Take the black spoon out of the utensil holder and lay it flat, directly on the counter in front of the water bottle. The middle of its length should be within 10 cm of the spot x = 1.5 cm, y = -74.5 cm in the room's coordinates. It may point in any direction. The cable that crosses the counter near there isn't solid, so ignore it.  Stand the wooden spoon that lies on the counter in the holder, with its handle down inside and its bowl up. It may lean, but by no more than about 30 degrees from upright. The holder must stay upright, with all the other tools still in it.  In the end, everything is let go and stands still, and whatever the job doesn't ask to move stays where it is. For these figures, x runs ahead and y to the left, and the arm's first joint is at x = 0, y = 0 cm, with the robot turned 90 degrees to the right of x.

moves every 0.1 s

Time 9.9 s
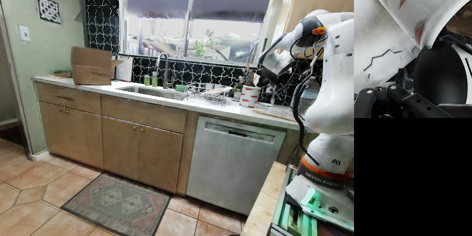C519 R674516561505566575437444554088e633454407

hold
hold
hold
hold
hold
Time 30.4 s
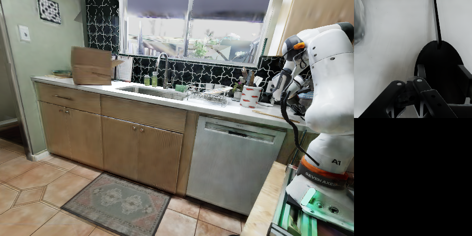C519 R731559509572569491489499401044e635462419

R511507505500499494490
R511507505501500495490
R510506505502500495490
R509507505502501496490
R509507505502501496490
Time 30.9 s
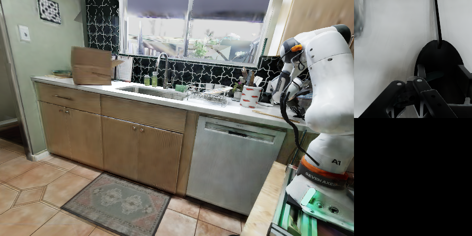C519 R732563509573568491491497400044e634464421

R509508504502501496490
R509507504503501496490
R509504504503502496490
R509502504503502496490
R509501504503502496490
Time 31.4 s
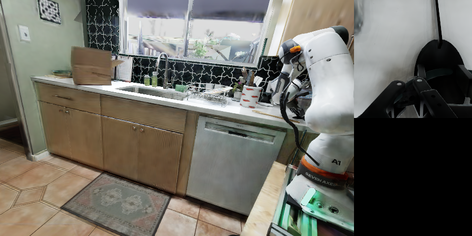C519 R732565509573568491491497400044e634465422

R509501504503501496490
R509501504503501496490
R508501503502501497490
R507501502
R505501502
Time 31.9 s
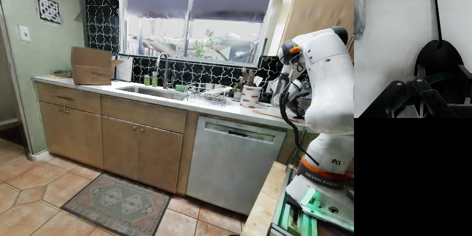C519 R733565509575566492490499400044e634466423

R504501502
R502501502
hold
hold
R498501501500500500531
